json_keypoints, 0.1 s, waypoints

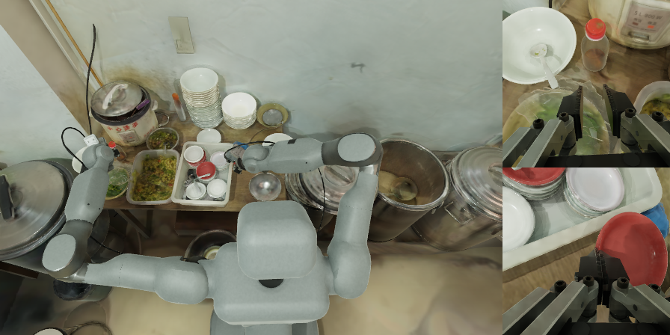R 527 105 124, 46 24 -85, 81 -50 30, 4. L 567 664 163, 53 31 -79, 50 -86 0, 19. Camera -144 43 1189, 52 0 -85, -3 -100 -1
{"right": {"points": [471.9, 76.0, 226.3, 517.7, 111.0, 120.4, 537.1, 99.0, 127.5]}, "left": {"points": [504.1, 627.6, 258.5, 577.2, 647.2, 163.3, 557.3, 681.2, 163.3]}}

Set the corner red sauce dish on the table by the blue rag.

{"right": {"points": [457.8, 65.3, 204.3, 509.7, 93.7, 99.5, 524.7, 82.0, 105.7]}, "left": {"points": [492.4, 600.1, 261.7, 565.6, 612.5, 165.4, 552.4, 649.9, 168.3]}}
